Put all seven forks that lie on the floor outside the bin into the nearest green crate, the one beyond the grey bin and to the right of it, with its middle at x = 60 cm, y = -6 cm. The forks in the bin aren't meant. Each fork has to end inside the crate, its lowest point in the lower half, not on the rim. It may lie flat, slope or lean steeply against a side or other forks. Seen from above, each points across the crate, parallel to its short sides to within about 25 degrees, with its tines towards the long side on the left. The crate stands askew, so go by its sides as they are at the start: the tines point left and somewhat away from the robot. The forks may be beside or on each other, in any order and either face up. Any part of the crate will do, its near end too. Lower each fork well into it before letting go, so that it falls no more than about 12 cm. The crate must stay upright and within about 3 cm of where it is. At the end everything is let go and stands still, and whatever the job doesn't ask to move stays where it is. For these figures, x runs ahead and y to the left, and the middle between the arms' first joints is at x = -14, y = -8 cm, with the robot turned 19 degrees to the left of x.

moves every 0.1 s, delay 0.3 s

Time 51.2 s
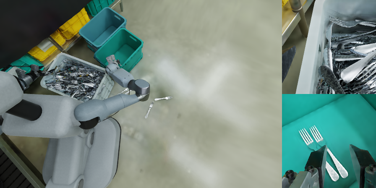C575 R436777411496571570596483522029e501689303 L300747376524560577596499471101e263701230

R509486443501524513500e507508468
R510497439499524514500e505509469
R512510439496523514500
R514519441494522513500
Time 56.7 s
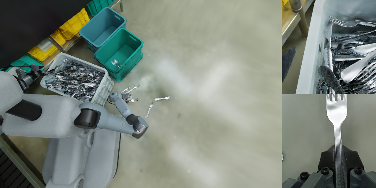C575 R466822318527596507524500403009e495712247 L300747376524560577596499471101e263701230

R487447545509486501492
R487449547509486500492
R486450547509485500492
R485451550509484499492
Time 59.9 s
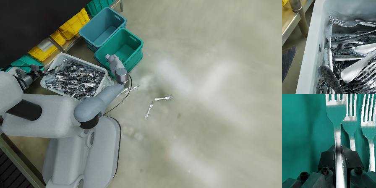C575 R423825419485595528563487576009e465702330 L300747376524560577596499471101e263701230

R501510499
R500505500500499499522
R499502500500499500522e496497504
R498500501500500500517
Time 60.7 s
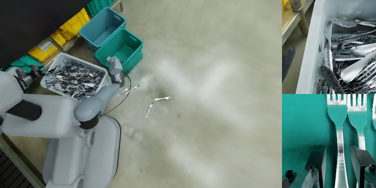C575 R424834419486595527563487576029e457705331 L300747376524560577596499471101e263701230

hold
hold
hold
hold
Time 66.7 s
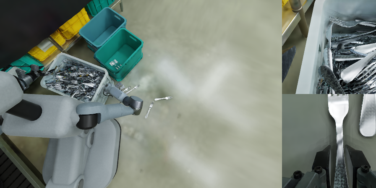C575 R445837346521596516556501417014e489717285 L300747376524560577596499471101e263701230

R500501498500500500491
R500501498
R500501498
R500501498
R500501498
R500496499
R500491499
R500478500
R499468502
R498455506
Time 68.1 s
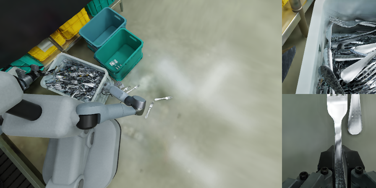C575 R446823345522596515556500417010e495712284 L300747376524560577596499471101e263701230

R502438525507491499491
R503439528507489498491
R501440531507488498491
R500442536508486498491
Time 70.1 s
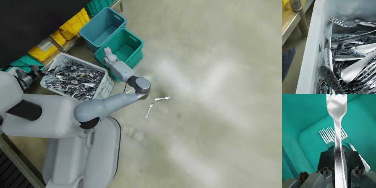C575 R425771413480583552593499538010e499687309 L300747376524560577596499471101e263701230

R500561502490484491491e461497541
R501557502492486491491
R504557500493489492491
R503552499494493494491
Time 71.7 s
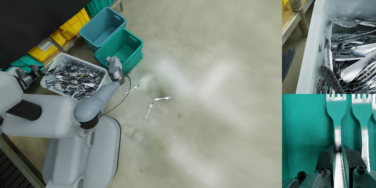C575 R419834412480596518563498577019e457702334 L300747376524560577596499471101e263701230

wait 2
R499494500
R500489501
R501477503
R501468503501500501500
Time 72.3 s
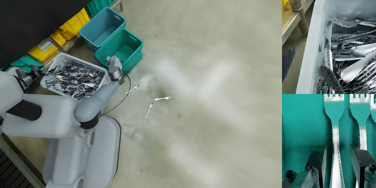C575 R420834412481596518563498577029e457701334 L300747376524560577596499471101e263701230

R501455503503502504500
R503447501504504506500
R507441499506508507500
R507438498507510508500
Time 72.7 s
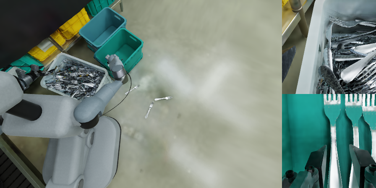C575 R421824413481596519564497577029e466695333 L300747376524560577596499471101e263701230

R508438492507513509500e551474467
R510437490508516508500e547475464
R513440484507518506500
R513442479506520506500
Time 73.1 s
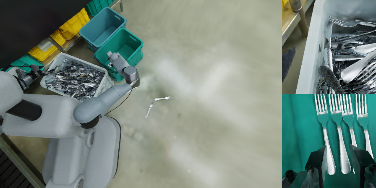C575 R426802412476592530575497567029e486686324 L300747376524560577596499471101e263701230

R515448473504523505500
R518453469502525504500
R520463466500526504500e519484470
R522472464499526503500e515485474
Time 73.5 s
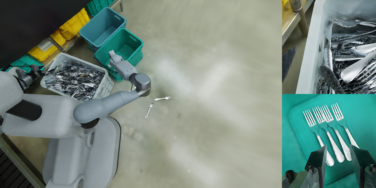C575 R435778407482587546591498540029e503678308 L300747376524560577596499471101e263701230

R526486462497526501500
R526494461496526502500
R527510459494526502500
R528519459494527502500
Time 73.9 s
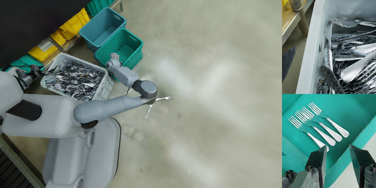C575 R446765393498587550600502501029e510674296 L300747376524560577596499471101e263701230

R525532460493526502500
R525540460493525502500
R523548463493522502500e498518491
R522552465493521503500e497521491
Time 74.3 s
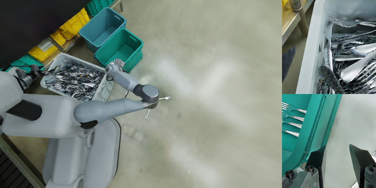C575 R458769377514590541592503462029e512674290 L300747376524560577596499471101e263701230

R519555469494519503500
R518556473495517502500
R515556476496514502500
R514556478496512501500
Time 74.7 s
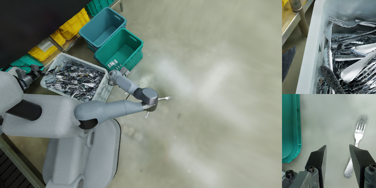C575 R466788363521594527575502434029e511680288 L300747376524560577596499471101e263701230

R512551483497509500500
R509546488498506500500e488527497
R507538492499504500500e489524496
R505532495499503500500
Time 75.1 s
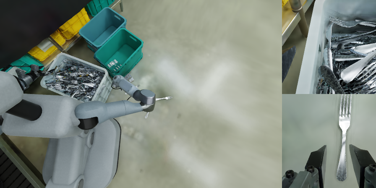C575 R471810355522596519562501421029e508689288 L300747376524560577596499471101e263701230

R504524499
R503518500
R503514498
R502511498
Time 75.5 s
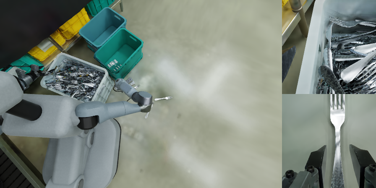C575 R472824353522596517558501419029e504697288 L300747376524560577596499471101e263701230

R502506498
R502502499
R502501499
R502501499
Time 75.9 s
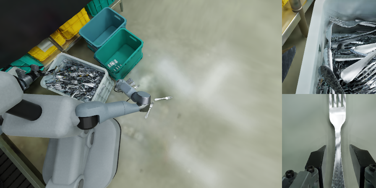C575 R472829353523596516558500418029e502700289 L300747376524560577596499471101e263701230

R502501499
hold
hold
hold
R500505500500501500500
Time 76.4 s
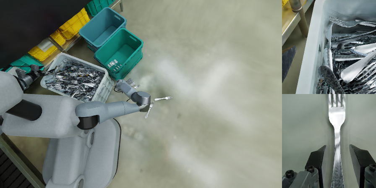C575 R473830353523596516558500418029e502700289 L300747376524560577596499471101e263701230

R500510500500502500500
R499508499
R499507499
R499508500
R499508500
R500507499
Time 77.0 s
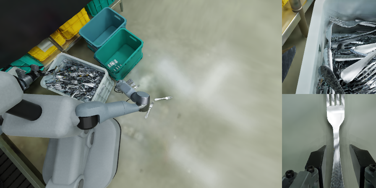C575 R473832352523596516557500418029e501702289 L300747376524560577596499471101e263701230

R500507499
R499508499500501500500
R499506500
R499503500500501500471
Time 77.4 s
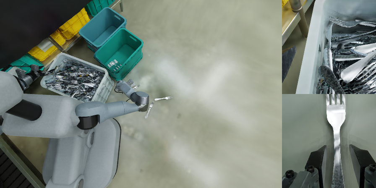C575 R473835353523596516556500417029e500703289 L300747376524560577596499471101e263701230

R499501500500501501471
R498500500500500501482
R499500499500500500492
R499500500500500500492
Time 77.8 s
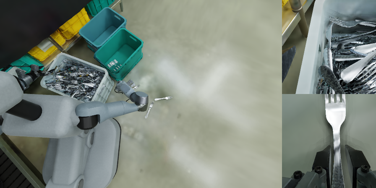C575 R473837353524596516556500417014e499704290 L300747376524560577596499471101e263701230

R499500500500500500492
R499495500
R499490500
R500478501
R501468503
R498455507501499500492
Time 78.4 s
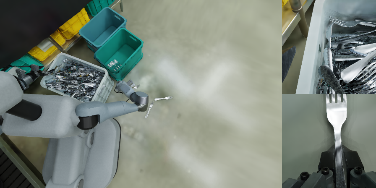C575 R472836352523596516556500417009e499703289 L300747376524560577596499471101e263701230

R495447509
R492441516503496501492
R489439520503494500492e512481491
R488439524503492499492e508486494
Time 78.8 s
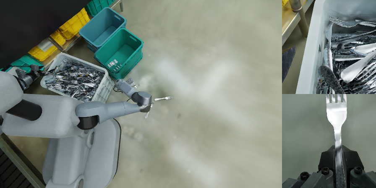C575 R473823351524596515556499417009e504697288 L300747376524560577596499471101e263701230

R484440527504491500492
R485442529505490499492
R484442533506489498492
R481445535505488498492
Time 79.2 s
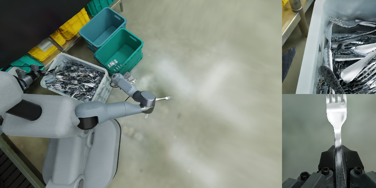C575 R469800358523595519563500423009e509689286 L300747376524560577596499471101e263701230

R480447537505487498492
R477450540506485498492
R474453542506484498492
R472459545506483497492
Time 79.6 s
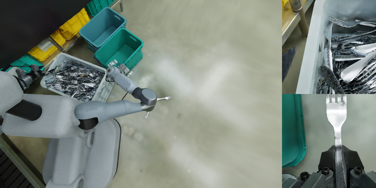C575 R463779370522594528575501434009e509685289 L300747376524560577596499471101e263701230

R470463548506482496492
R470474550505480495492
R469481551505478494492
R470495548505477494492
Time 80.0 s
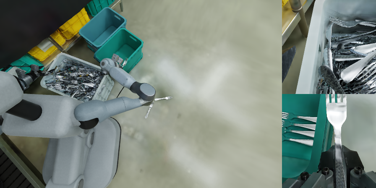C575 R451762386517591539589502455009e506684298 L300747376524560577596499471101e263701230

R472505546504477493492
R479520539502477492492
R483528536502477492492
R492541528500477490492e486490523
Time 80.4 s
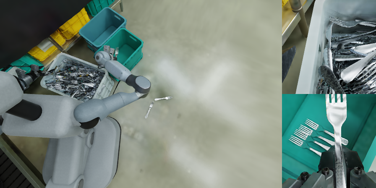C575 R437757406509586550599496488009e500685310 L300747376524560577596499471101e263701230

R495549524498476489492e484487526
R504555520497476488492
R508558517496478489492
R511561512494480489492
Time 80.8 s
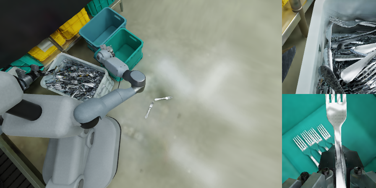C575 R428770419500585553596485525009e493685319 L300747376524560577596499471101e263701230

R512560512494481489492e466497529
R513556511495484490492e463500527
R516554511496486490492
R514548509496491493492
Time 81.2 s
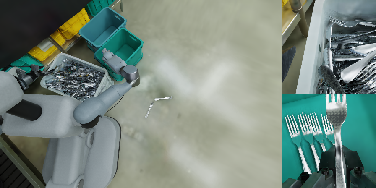C575 R427795423494589546578476557009e483684328 L300747376524560577596499471101e263701230

R512544505497494494492
R510536505499497496492
R507530504499499498492
R506522503
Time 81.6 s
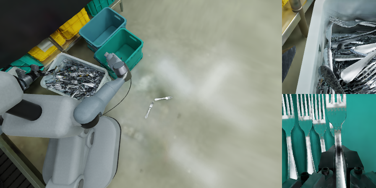C575 R429816426495592539563473572009e467688336 L300747376524560577596499471101e263701230

R506517502
R505512501500500499492
R503509501
R502503502501500499522
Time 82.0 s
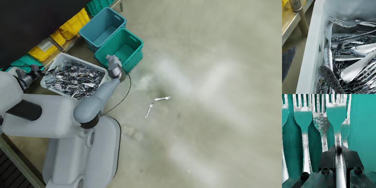C575 R430827427496593537561473574009e458696337 L300747376524560577596499471101e263701230

R502501502501500499522
R501500501500499500518
R501500501500499500505
R501499502
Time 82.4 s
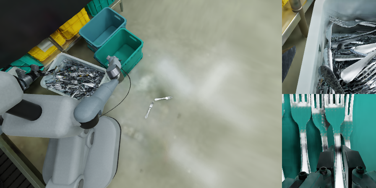C575 R431831427497593537561472574018e455699336 L300747376524560577596499471101e263701230

hold
hold
hold
R500494501
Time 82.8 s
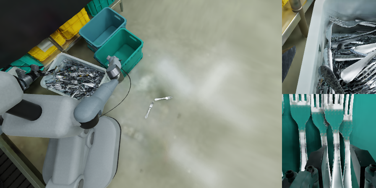C575 R431831427497593537560472575030e455699336 L300747376524560577596499471101e263701230

R500489501
R501477502
R500469501
R499456500
R498448496499499502500
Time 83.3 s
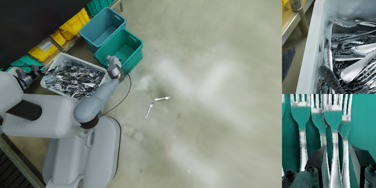C575 R432828427498593537560472575030e458696337 L300747376524560577596499471101e263701230

R500441493497499503500
R503438491497499504500
R507438488497499505500
R510440484497499505500
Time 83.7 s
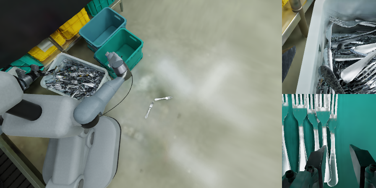C575 R433811425497593536560473575030e470683337 L300747376524560577596499471101e263701230

R513443480496500506500
R515445476496501507500e531454479
R522450472495504507500e530456474
R526455468494505506500
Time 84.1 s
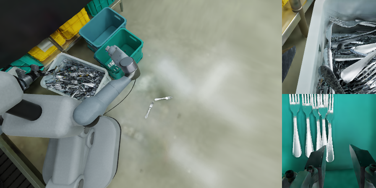C575 R438787419491595531561481577030e485667332 L300747376524560577596499471101e263701230

R529467463494508506500
R529477461493510506500
R531493456492512505500e517474472
R534502455492514503500
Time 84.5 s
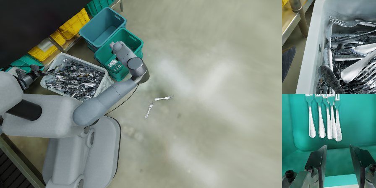C575 R448769407484596524568493573030e498652321 L300747376524560577596499471101e263701230

R536514452491515501500
R534521453490516500500
R532526453490517499500e505492488
R533528454491517499500
